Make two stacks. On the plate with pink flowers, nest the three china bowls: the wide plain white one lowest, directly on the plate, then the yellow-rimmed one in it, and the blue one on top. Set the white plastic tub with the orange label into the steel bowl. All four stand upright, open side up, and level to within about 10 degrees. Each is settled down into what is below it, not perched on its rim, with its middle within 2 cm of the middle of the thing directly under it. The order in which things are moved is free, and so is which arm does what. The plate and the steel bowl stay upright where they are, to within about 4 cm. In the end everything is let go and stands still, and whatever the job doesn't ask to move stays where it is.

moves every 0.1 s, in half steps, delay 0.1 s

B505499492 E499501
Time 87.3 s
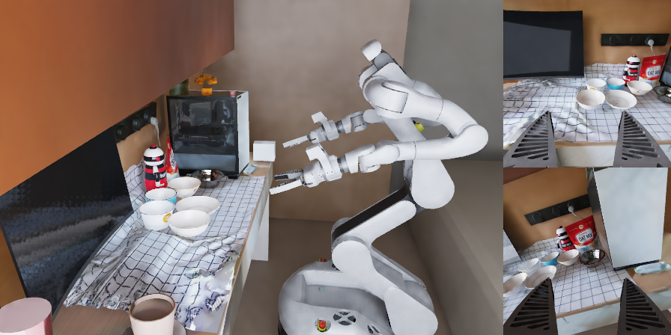C520 R539659752408538510522529593119e688609697 L519657626408535515517501599119e680606599 E500542

B510499489
B514499485
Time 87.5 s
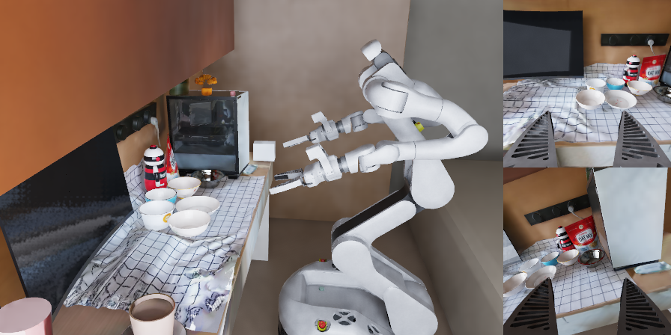C520 R539659752408538511522529593119e688609697 L518657626408535516517501599119e679606599 E500542

B518498483
B520498483
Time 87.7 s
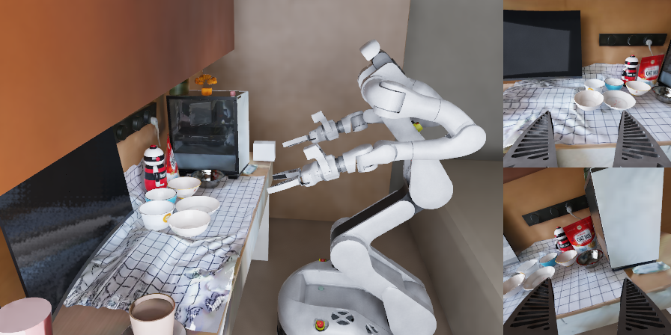C520 R538659753408538512524529593119e686609696 L516657628408535517518501598119e677606598 E500542

B521497483
B521497483
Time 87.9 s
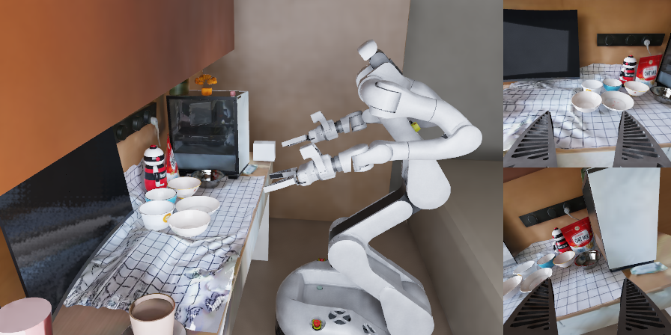C520 R538659755408538514526529592119e685609695 L513657630408535519520501598119e673606597 E500542

B521497482
B521497482
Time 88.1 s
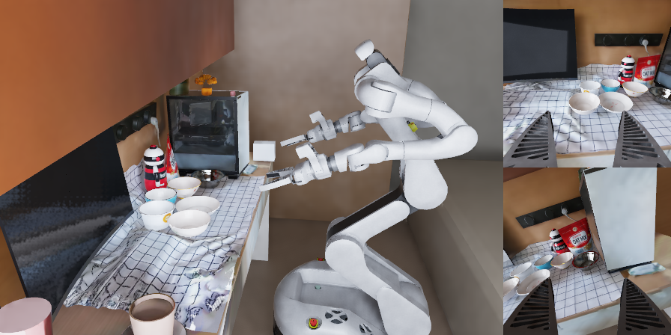C520 R537659757409538515527529592119e683609694 L510657633409535520522501598119e669606597 E500542

B521497482
B521497483
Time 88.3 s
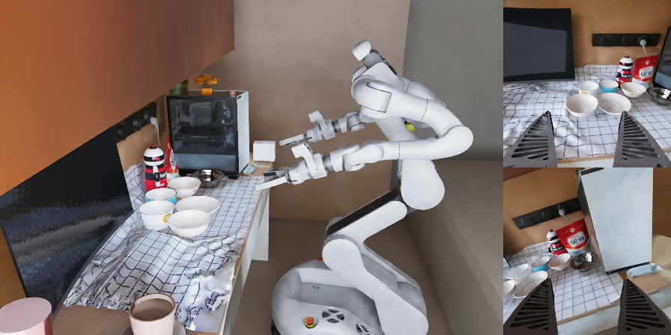C520 R536659759409538517529529591119e681609694 L507657635409535522524501597119e665606596 E500542

B521497483
B521497483
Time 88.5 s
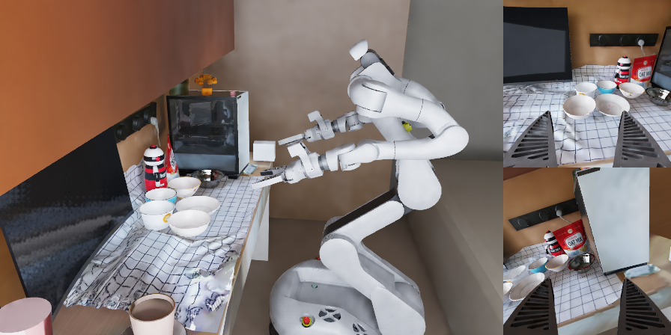C520 R535659761409538519531529591119e678609693 L504657638409535524526501597119e662606596 E500542

B521497483
B521496482
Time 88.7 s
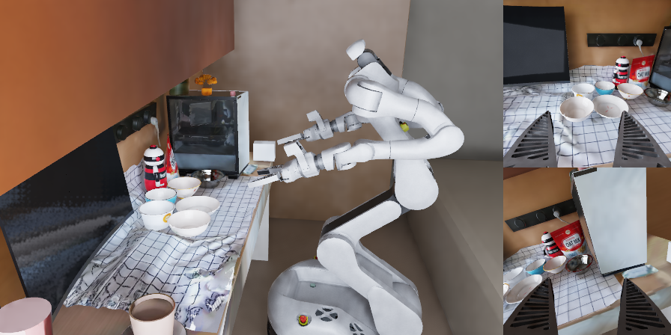C520 R534659763410538520532529590119e676609692 L501657640410535525527501596119e658606596 E500542

B521496482
B521496482
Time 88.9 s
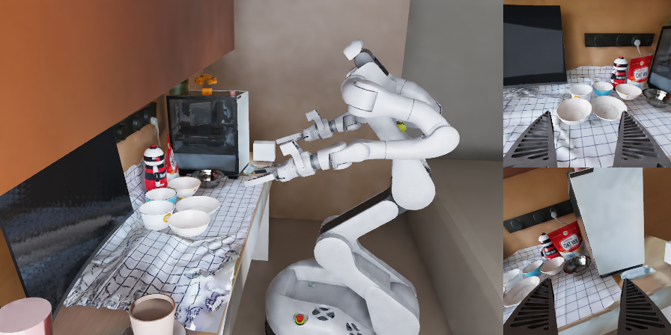C520 R533659765410538522534529590119e674609692 L498657643410535527529501596119e654606596 E500542

B521497483
B521497483
